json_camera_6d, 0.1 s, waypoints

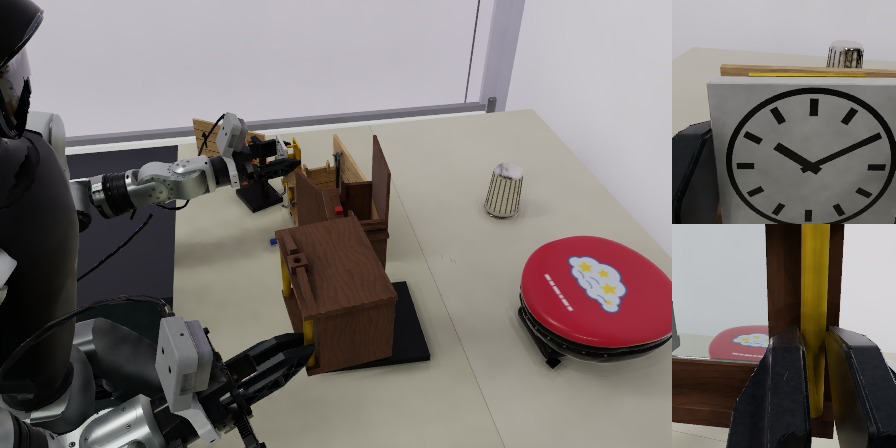R -31 106 523, 86 -47 19, 45 56 -70, 8. L -77 -114 991, 94 -26 22, 34 57 -75, 54. Camera 679, -1 -78 -63
{"right": {"position": [-0.031, 0.106, 0.523], "rotation": [-0.220, -0.687, -0.692, 0.454, 0.556, -0.696], "gripper": 0.008}, "left": {"position": [-0.077, -0.114, 0.991], "rotation": [-0.067, -0.777, -0.626, 0.337, 0.573, -0.747], "gripper": 0.054}}

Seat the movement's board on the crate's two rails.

{"right": {"position": [-0.029, 0.106, 0.521], "rotation": [-0.222, -0.689, -0.690, 0.451, 0.555, -0.699], "gripper": 0.000}, "left": {"position": [-0.077, -0.108, 0.994], "rotation": [-0.073, -0.771, -0.632, 0.329, 0.580, -0.745], "gripper": 0.013}}
